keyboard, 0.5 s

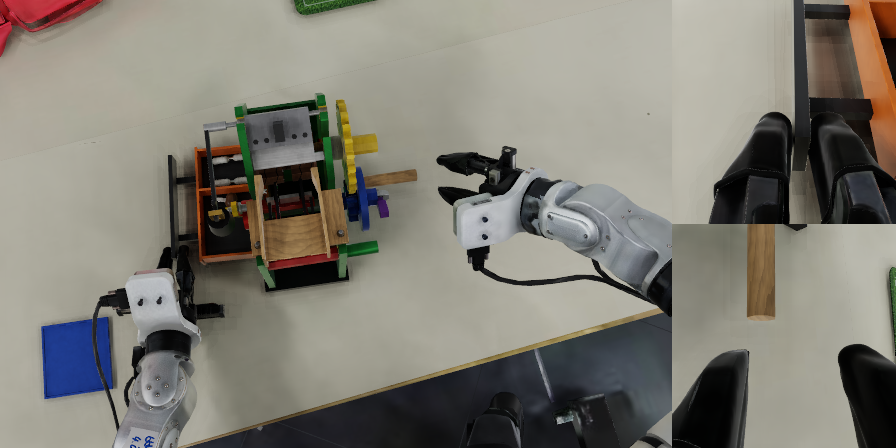R 125 745 248, -71 55 44, -11 -70 70, 33. L -189 810 171, -7 35 93, 100 -4 9, 5. Camera 835, 0 97 25, 100 0 0

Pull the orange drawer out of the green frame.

L> d12 r2 s4 k1 q3 j2 x5
